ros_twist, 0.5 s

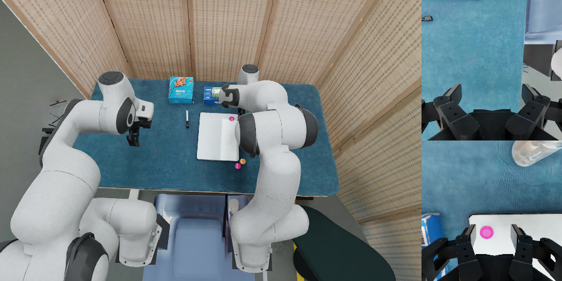R 602 -196 92, 0 0 -100, -100 2 0, 49. L 324 244 299, -1 0 -100, -100 -1 1, 85. Camera -119 -45 1124, 47 0 -88, 4 -100 2

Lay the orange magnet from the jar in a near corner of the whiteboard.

right_twist: {linear: {x: -0.066, y: -0.122, z: 0.102}, angular: {x: 0.00, y: 0.00, z: 0.00}}
right_gripper: {position: 0.049}
left_twist: {linear: {x: 0.000, y: 0.000, z: 0.000}, angular: {x: 0.00, y: 0.00, z: 0.00}}
left_gripper: {position: 0.085}
